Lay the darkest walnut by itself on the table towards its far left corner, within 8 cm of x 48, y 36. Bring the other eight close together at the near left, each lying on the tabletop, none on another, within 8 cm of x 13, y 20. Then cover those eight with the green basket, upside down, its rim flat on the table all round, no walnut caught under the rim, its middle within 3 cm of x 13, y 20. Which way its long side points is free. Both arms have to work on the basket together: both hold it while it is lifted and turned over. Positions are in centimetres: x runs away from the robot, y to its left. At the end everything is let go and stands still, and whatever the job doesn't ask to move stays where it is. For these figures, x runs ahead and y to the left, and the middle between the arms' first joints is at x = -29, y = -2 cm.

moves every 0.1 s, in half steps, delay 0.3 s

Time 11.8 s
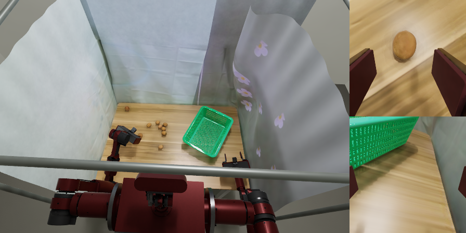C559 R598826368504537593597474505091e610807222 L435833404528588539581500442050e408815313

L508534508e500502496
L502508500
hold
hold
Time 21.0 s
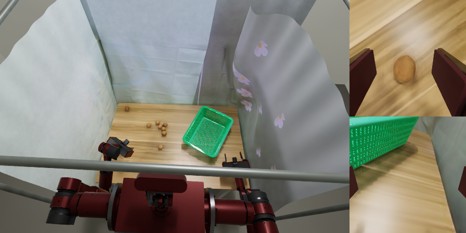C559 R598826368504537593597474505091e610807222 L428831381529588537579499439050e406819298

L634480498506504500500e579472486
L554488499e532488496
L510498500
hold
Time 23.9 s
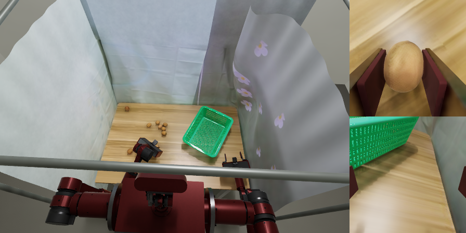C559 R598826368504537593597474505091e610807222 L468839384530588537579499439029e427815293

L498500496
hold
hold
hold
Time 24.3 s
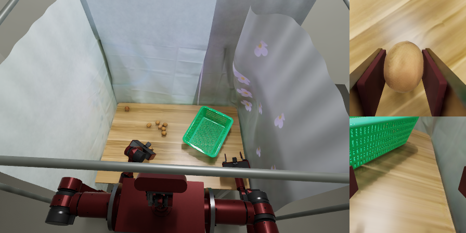C559 R598826368504537593597474505091e610807222 L460833378530588537579499439029e424817289

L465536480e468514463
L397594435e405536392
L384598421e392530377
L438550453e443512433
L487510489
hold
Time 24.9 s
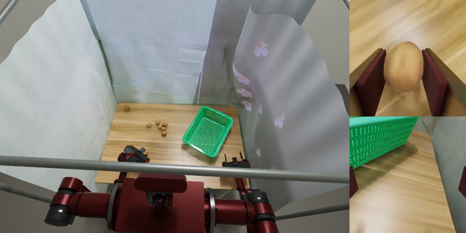C559 R598826368504537593597474505091e610807222 L447844370529588538579500439029e416820279

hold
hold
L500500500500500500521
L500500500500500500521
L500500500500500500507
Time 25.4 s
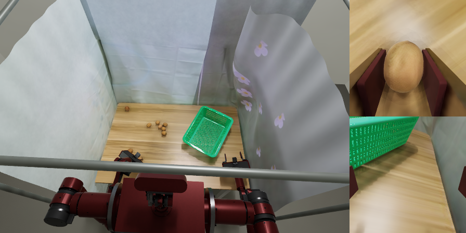C559 R598826368504537593597474505091e610807222 L442848366529588537579500439029e409821271

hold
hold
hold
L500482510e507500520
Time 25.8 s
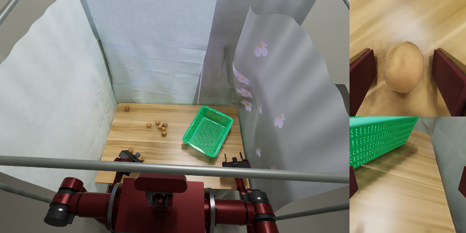C559 R598826368504537593597474505091e610807222 L442848366529588537579500439050e410821273

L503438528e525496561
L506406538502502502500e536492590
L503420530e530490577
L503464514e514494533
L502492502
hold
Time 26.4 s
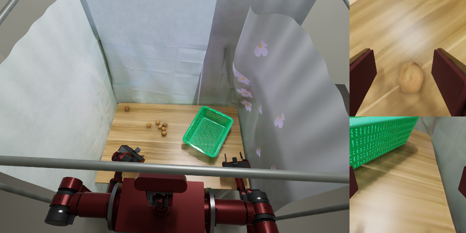C559 R598826368504537593597474505091e610807222 L443835371529588537579500438050e414821283

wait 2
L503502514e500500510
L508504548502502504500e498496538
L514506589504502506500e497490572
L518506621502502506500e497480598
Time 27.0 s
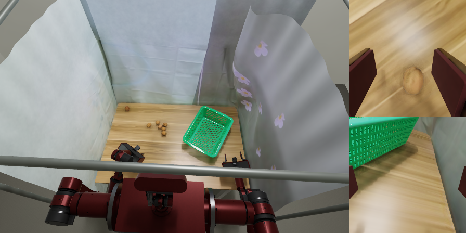C559 R598826368504537593597474505091e610807222 L443833373529588538579501438050e415820289

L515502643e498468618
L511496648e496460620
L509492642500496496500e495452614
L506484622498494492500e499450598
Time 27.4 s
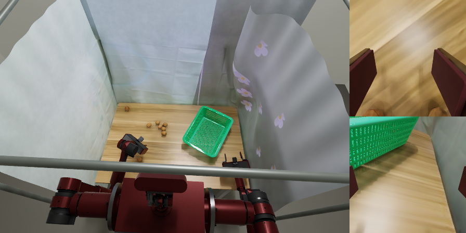C559 R598826368504537593597474505091e610807222 L447835393526589538577504437050e415816304

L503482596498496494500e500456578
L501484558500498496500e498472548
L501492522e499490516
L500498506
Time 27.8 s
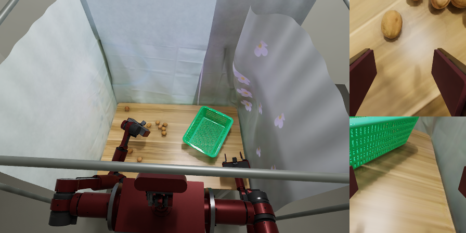C559 R598826368504537593597474505091e610807222 L449833420528588537579501438050e414808325

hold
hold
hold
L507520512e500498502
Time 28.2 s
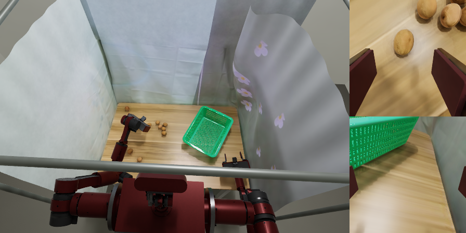C559 R598826368504537593597474505091e610807222 L449832425529588538579500439050e414805330

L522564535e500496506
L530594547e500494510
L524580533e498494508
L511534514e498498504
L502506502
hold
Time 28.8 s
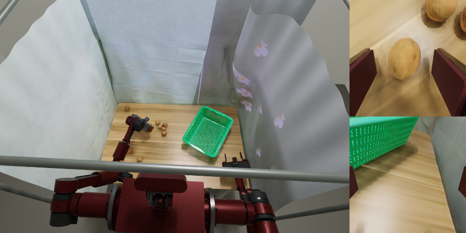C559 R598826368504537593597474505091e610807222 L453846432529588538579500439050e414804331

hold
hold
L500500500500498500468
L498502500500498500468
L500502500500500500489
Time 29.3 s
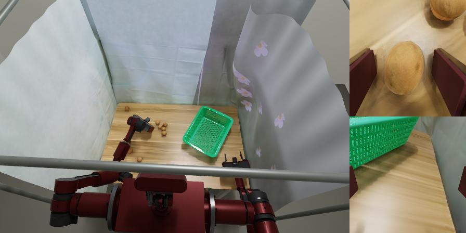C559 R598826368504537593597474505091e610807222 L454849433529588538579500439050e414804332

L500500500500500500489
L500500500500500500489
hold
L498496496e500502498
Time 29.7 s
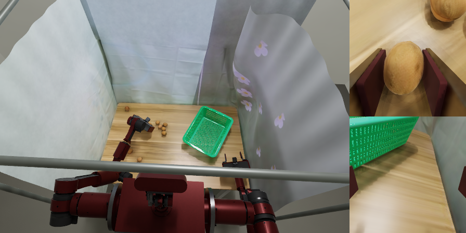C559 R598826368504537593597474505091e610807222 L454848433529588538579500439030e414804332

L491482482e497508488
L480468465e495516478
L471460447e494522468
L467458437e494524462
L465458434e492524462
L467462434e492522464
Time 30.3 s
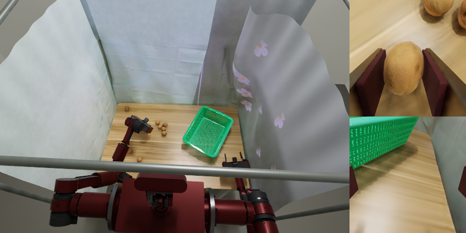C559 R598826368504537593597474505091e610807222 L451843428530588538580499440030e413806328

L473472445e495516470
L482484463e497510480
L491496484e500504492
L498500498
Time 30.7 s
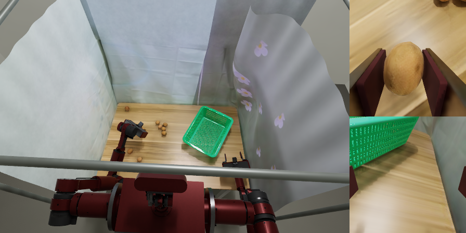C559 R598826368504537593597474505091e610807222 L444834415529588538580499440030e412810321

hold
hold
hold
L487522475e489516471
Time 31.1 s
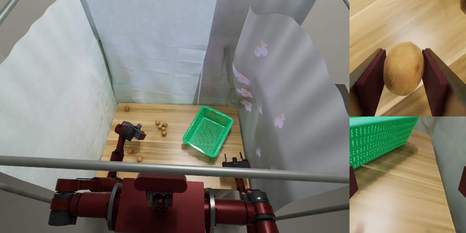C559 R598826368504537593597474505091e610807222 L442833411529588538580500440030e411812317

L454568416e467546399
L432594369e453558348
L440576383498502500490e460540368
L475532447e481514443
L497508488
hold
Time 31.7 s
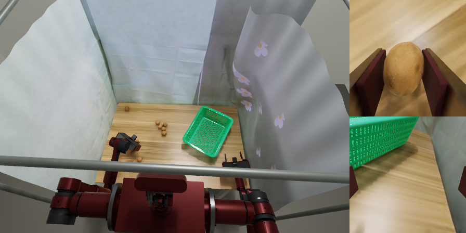C559 R598826368504537593597474505091e610807222 L432846393529588538579500439030e406819300

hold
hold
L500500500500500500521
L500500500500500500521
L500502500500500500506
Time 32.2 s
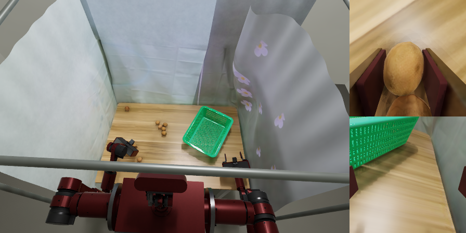C559 R598826368504537593597474505091e610807222 L430848389529588537579500439030e404821293

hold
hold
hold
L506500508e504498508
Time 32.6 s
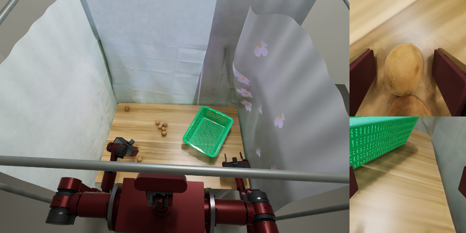C559 R598826368504537593597474505091e610807222 L430848389529588538579500439050e404821294

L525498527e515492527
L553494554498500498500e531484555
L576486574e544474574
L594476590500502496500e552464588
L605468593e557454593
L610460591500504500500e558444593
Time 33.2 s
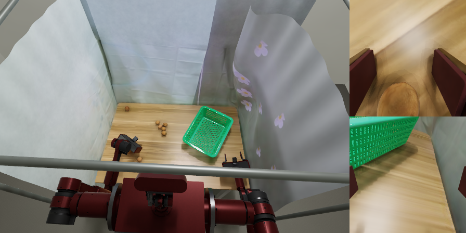C559 R598826368504537593597474505091e610807222 L438848397530588536579499439050e408818301

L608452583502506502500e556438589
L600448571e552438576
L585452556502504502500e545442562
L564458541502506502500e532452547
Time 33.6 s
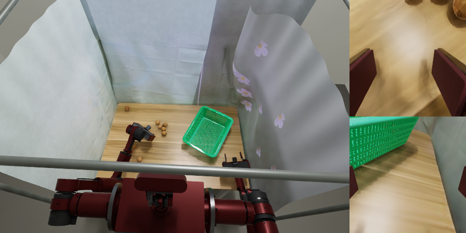C559 R598826368504537593597474505091e610807222 L460842416532588535577497437050e419809320

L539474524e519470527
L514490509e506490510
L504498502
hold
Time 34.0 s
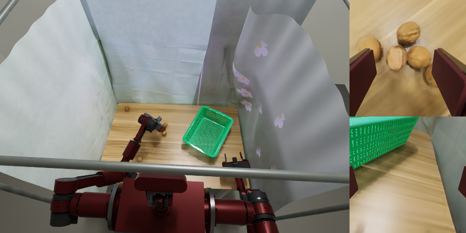C559 R598826368504537593597474505091e610807222 L476833426532588535575499434050e428798332

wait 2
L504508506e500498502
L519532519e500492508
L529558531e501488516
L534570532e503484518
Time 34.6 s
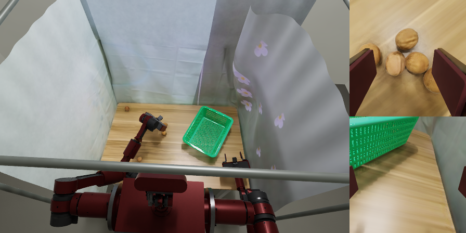C559 R598826368504537593597474505091e610807222 L478833427532588535575499434050e429797334

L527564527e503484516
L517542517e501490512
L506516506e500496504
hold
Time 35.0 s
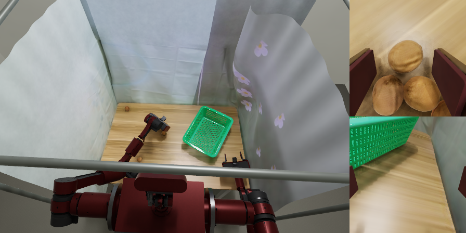C559 R598826368504537593597474505091e610807222 L484845433531588535575500434050e429794336

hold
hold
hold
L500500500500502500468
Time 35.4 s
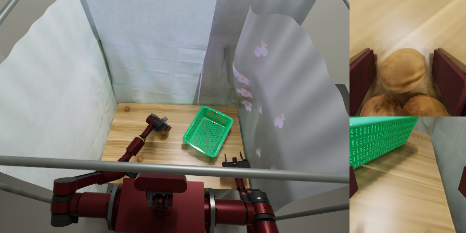C559 R598826368504537593597474505091e610807222 L485848434531588535575500434050e429793338

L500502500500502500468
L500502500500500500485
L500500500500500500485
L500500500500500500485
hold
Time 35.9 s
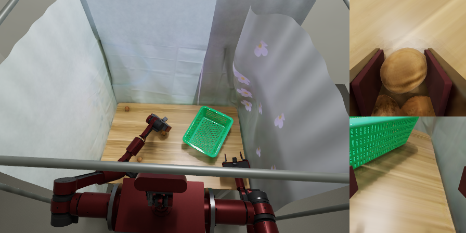C559 R598826368504537593597474505091e610807222 L485849434532588535575499434033e429793338

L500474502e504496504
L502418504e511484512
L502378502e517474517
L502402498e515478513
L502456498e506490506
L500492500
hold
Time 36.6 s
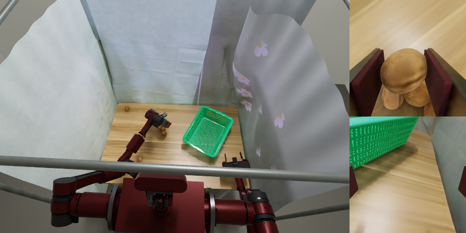C559 R598826368504537593597474505091e610807222 L485832435532588536575500434033e431790340

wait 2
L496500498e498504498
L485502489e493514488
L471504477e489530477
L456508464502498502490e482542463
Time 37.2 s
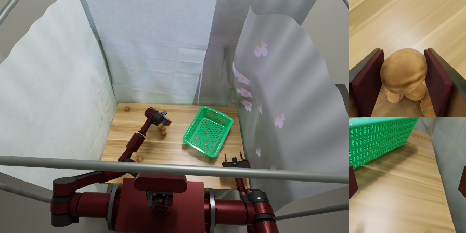C559 R598826368504537593597474505091e610807222 L485828435532588536575500434033e432789340

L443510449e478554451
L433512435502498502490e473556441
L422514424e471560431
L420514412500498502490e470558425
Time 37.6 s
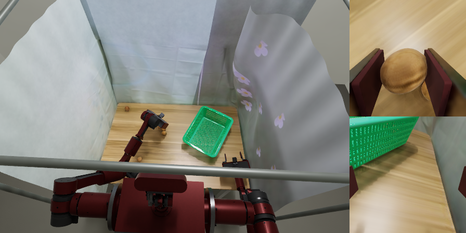C559 R598826368504537593597474505091e610807222 L479828429532587537576500435033e429795334

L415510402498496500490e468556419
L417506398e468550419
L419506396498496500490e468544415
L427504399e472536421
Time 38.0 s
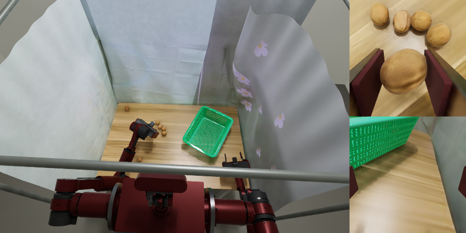C559 R598826368504537593597474505091e610807222 L462830412531587538577501436033e423807320

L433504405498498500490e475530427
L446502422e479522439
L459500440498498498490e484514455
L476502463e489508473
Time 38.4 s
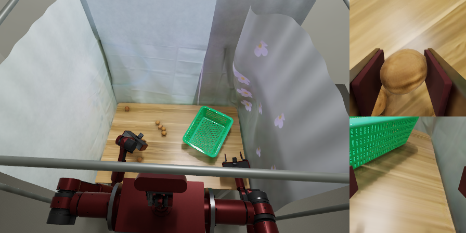C559 R598826368504537593597474505091e610807222 L445830390530587538578500438033e417816304

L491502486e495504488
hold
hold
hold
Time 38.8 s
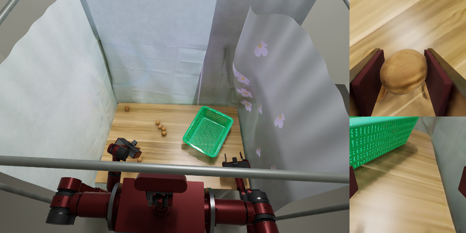C559 R598826368504537593597474505091e610807222 L438830380530588538579499439033e414819295

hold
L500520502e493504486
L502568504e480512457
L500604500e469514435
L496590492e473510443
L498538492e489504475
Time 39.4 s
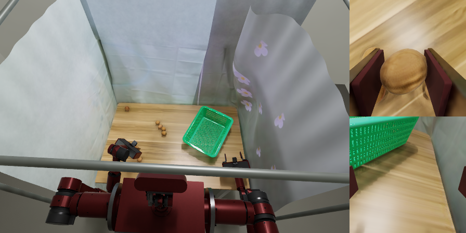C559 R598826368504537593597474505091e610807222 L438834380530588538579499439033e413819293

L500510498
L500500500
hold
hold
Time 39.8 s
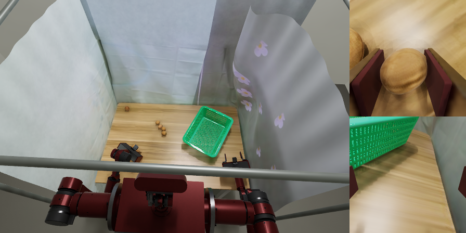C559 R598826368504537593597474505091e610807222 L438848379530588537579499439033e409821284

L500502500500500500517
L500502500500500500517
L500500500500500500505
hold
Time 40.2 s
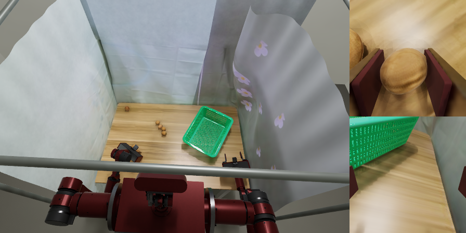C559 R598826368504537593597474505091e610807222 L438848379530588537579499439039e409821284

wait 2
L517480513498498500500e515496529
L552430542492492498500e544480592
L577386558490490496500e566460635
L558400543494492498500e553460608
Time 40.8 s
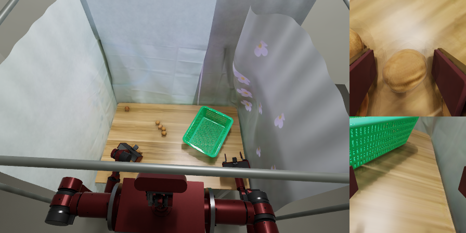C559 R598826368504537593597474505091e610807222 L438847380529588537579499439050e410821287

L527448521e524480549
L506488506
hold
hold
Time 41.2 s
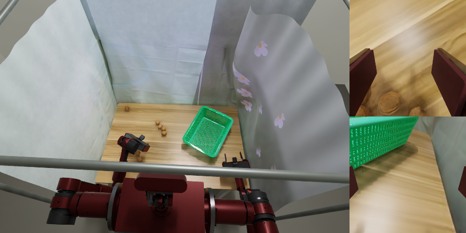C559 R598826368504537593597474505091e610807222 L450829388529589534582494444050e419815305

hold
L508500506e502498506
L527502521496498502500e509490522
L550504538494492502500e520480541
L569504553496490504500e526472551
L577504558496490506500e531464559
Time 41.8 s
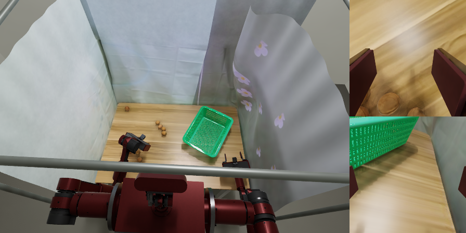C559 R598826368504537593597474505091e610807222 L452830389528590533583494444050e420814308

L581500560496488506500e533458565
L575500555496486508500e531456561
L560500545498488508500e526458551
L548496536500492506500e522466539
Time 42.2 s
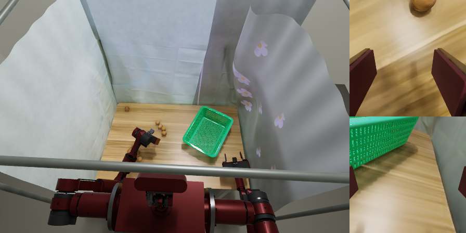C559 R598826368504537593597474505091e610807222 L466832400522593531587495452050e425808318

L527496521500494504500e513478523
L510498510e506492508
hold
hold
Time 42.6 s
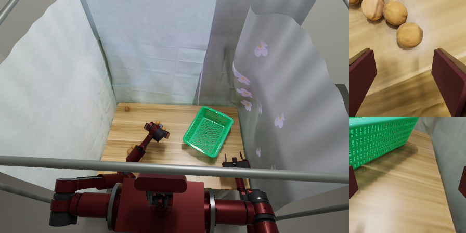C559 R598826368504537593597474505091e610807222 L478832408515594531591499459050e430801327

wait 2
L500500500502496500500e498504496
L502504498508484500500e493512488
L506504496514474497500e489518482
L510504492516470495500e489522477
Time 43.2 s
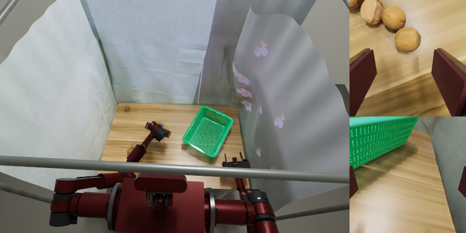C559 R598826368504537593597474505091e610807222 L479832409514594531592499460050e431800328

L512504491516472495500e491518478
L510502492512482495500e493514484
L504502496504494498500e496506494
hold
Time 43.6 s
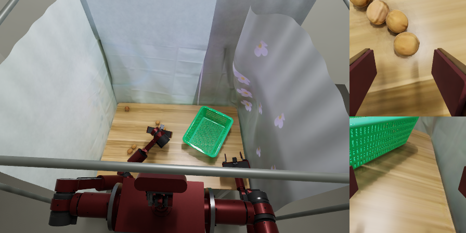C559 R598826368504537593597474505091e610807222 L481832408510590543598500479050e429803325

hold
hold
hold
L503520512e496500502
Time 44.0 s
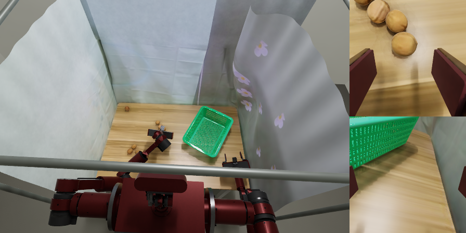C559 R598826368504537593597474505091e610807222 L481832408509588546599499484050e428804324

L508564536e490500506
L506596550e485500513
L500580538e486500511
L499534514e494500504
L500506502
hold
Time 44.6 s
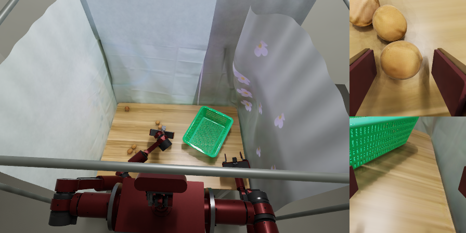C559 R598826368504537593597474505091e610807222 L483846415508588546599499484050e427804325

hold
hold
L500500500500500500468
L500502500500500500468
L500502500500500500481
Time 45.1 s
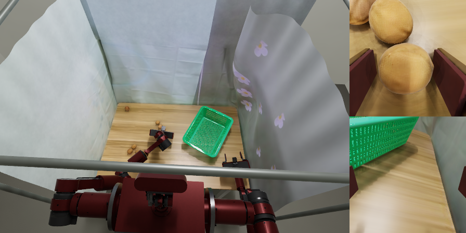C559 R598826368504537593597474505091e610807222 L482849416508588546599499484050e426804325

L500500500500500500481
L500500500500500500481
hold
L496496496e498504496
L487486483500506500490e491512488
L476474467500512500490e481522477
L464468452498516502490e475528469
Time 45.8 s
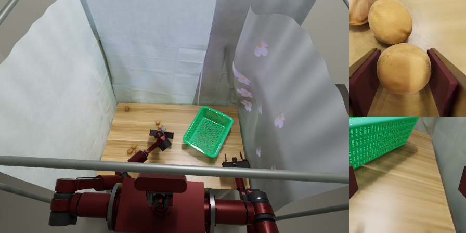C559 R598826368504537593597474505091e610807222 L482848416508588547599499484038e426804325

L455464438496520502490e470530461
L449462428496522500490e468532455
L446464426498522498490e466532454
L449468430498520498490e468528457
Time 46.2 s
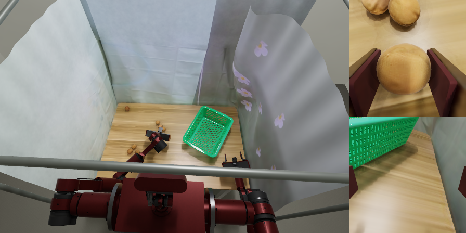C559 R598826368504537593597474505091e610807222 L476841408512588545597500474038e422809320

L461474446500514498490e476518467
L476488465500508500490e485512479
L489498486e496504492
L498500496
